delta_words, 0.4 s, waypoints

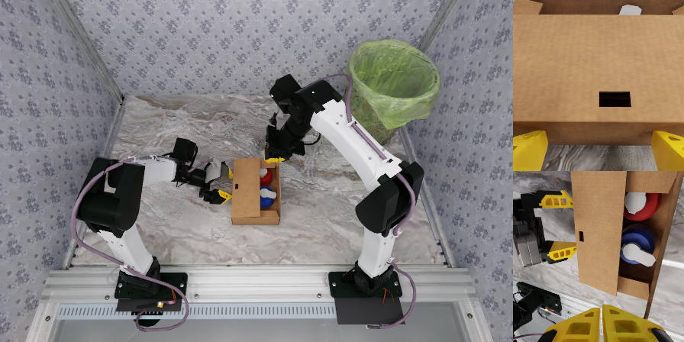R 36 634 407, -40 91 -5, 91 40 -1, 0. L -96 803 409, 86 51 -1, 0 -2 -100, 70. Camera 853, -1 87 50, 100 1 0

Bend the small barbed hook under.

R left 4 up 8 near 8 tipaway 2 cw 1 tipleft 1 L right 0 tipaway 0 close 1
